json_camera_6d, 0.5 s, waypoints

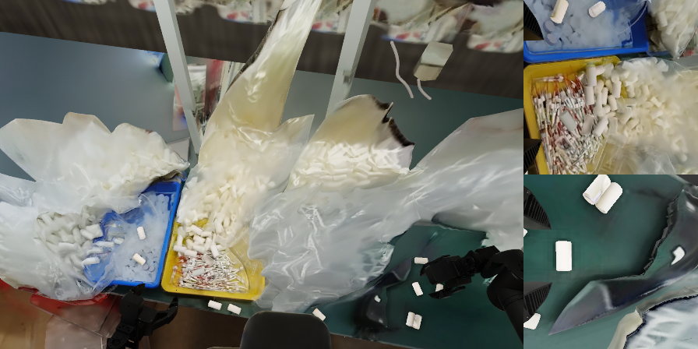R 518 339 1183, -24 52 82, -24 -85 47, 55. L -290 334 1114, 25 -41 88, 95 28 -14, 94. Camera 1252, 0 -49 -87
{"right": {"position": [0.518, 0.339, 1.183], "rotation": [-0.941, 0.084, -0.329, -0.240, -0.849, 0.470], "gripper": 0.055}, "left": {"position": [-0.290, 0.334, 1.114], "rotation": [0.193, -0.867, -0.460, 0.949, 0.284, -0.137], "gripper": 0.094}}

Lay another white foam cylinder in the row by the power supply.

{"right": {"position": [0.504, 0.360, 1.213], "rotation": [-0.940, 0.087, -0.330, -0.244, -0.848, 0.471], "gripper": 0.047}, "left": {"position": [-0.290, 0.334, 1.114], "rotation": [0.193, -0.867, -0.460, 0.949, 0.284, -0.137], "gripper": 0.094}}
